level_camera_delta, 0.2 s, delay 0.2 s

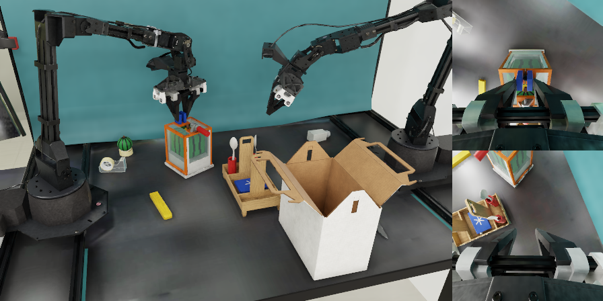R 123 444 1026, -55 83 9, 15 -1 99, 32. L -128 473 1036, -5 100 0, 74 4 67, 26. Camera 627, 0 49 87, 100 0 0

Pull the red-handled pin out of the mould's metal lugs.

R500500500500500500501 L551491505502470498474
